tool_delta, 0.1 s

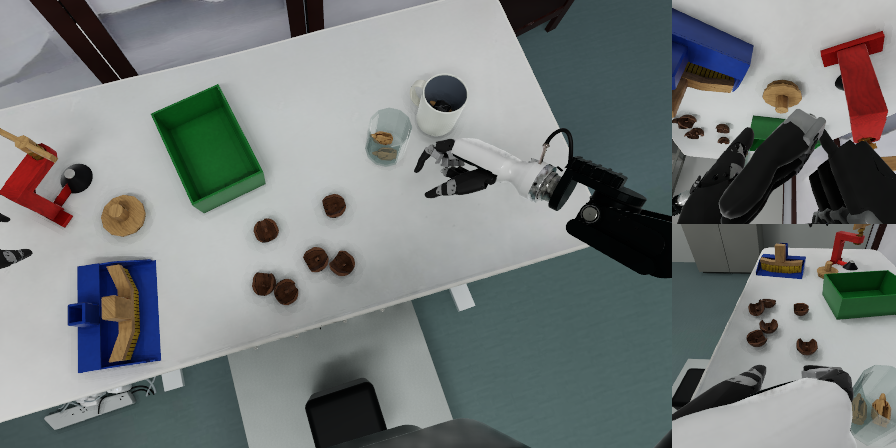R 137 674 259, -83 47 -30, -34 0 94, 36, tips -18 136 187, -13 184 188, -25 143 149, -46 147 143, -68 151 138. L -491 669 169, 48 80 36, -63 3 78, 60, tips 43 106 189, 41 197 191, 49 130 148, 69 135 140, 89 138 129. Camera 810, 0 96 27, 100 0 0

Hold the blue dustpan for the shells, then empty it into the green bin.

R500500500500500500506t500501500i500499500 L518445499517489519495i500500500
